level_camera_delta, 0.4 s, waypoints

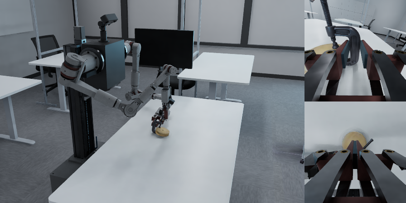R 89 734 1727, 1 100 -1, -34 0 -94, 0. L 16 804 1766, -37 11 -92, -92 -19 34, 21. Camera 865, 0 34 94, 100 0 0

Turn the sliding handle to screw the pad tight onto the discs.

R482499486500500500500 L500503501504500500479
